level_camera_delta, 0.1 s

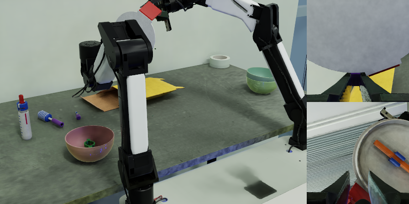R -27 181 1203, -78 13 -61, 26 96 -14, 21. L -99 326 1184, 45 -2 89, 76 54 -37, 10. Camera 592, 0 38 92, 100 0 0

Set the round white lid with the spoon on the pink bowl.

R507532504519500510540 L492476480489486500490
